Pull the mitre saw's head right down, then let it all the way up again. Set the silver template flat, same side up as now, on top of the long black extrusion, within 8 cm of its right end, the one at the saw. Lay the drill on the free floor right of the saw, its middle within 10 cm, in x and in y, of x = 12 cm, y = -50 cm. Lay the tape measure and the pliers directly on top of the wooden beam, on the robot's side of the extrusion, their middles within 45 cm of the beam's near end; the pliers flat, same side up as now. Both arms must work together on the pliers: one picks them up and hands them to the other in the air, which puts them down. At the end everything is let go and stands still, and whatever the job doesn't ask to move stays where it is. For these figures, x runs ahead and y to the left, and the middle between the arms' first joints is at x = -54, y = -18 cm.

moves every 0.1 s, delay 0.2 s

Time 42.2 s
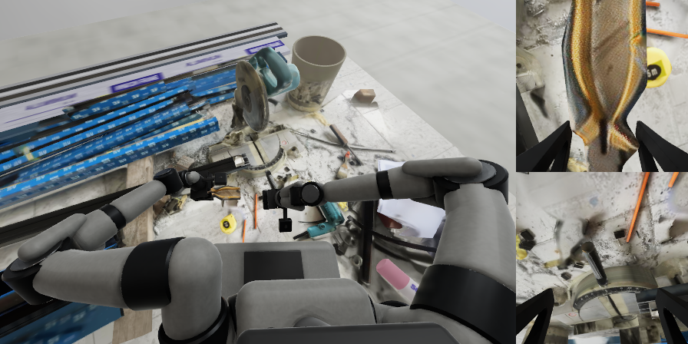C561 R525683322496595530400497495085e593577286 L460691330533594504511501401052e416597257

R518506493494519499500 L482498491500482499490
R518506492493519500500 L483498492501482499490
R518505493494519503500 L484498492501483499490
R518505494495519505500 L483498492500483499490
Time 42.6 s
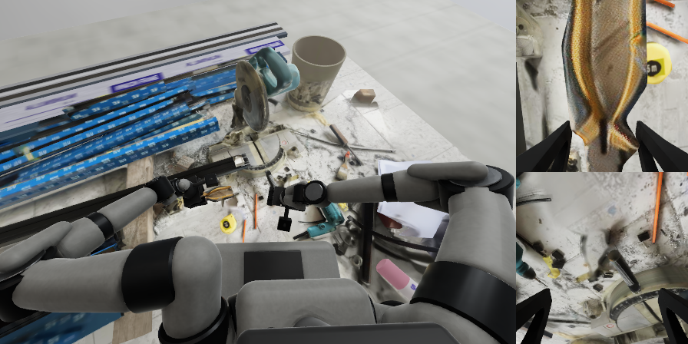C561 R532684321504597523402499521087e597579285 L453692326532594513535501406052e415592252

R518506493495520505500 L482499493500483498490
R517505494495520506500 L482499493501483498490
R517505493495519506500 L482500493501483499490
R518505493495519506500 L482499494501483499490
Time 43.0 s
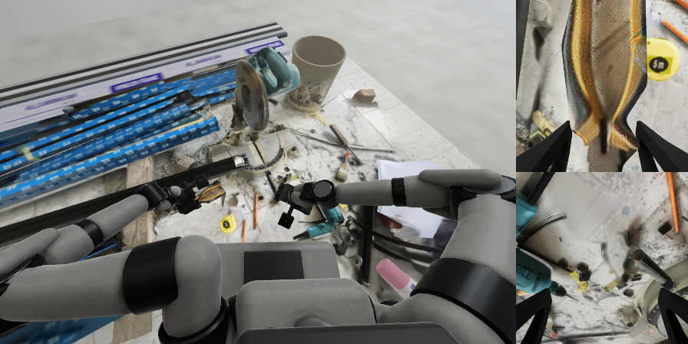C561 R540685321504599516411496546087e602580281 L446692322529593520556500417052e414588249

R517505494495519506500 L482499495501483499490
R517505494496519506500 L480499496502483499490
R517505494496519506500 L479500496502482499490
R517506492495519506500 L478501495502482500490
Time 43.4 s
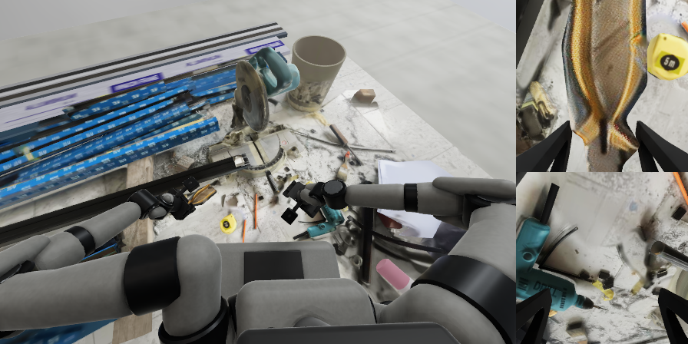C561 R547686320498600510428492569087e607582276 L439693318524593528576500435052e414585246

R517505493495520506500 L478501496502482500490
R517505493495520505500 L479501497502482500490
R517505493495519505500 L478500498502482500490
R517505493496519506500 L478501497502483500490
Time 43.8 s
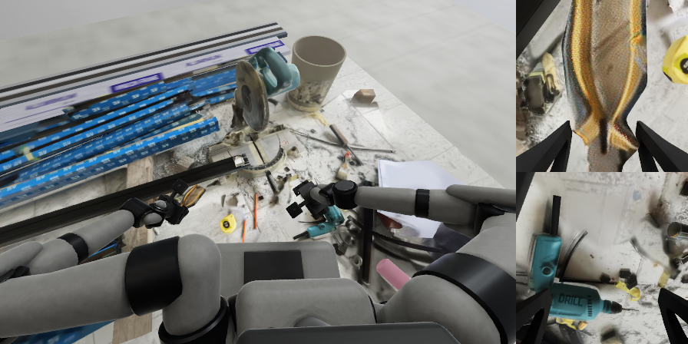C561 R554687319493600506447492584087e611582272 L432695316517593534588501453052e414583244

R518505493496519506500 L478501497502483500490
R518506493495519505500 L477502498502482500490
R517506494495519505500 L477501498502482500490
R518507494495519505500 L477501498502482500490
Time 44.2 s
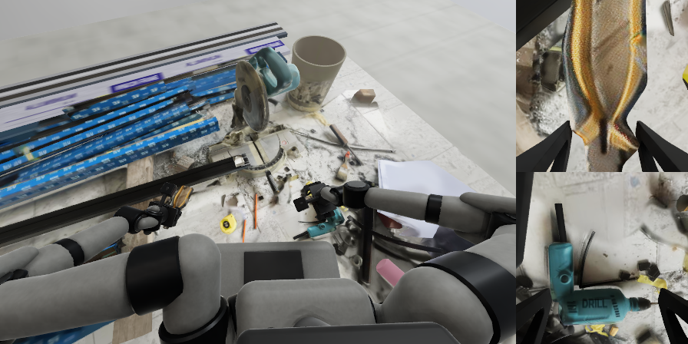C561 R560688318486599503471493595087e615583267 L424696313509592538597501475052e414583244

R519508493495520505500 L477501497502482500490
R519508494495520505500 L477502498502482500490
R520509494498520505500 L477502497502482500490
R519509494501519505500 L477502498502482500490
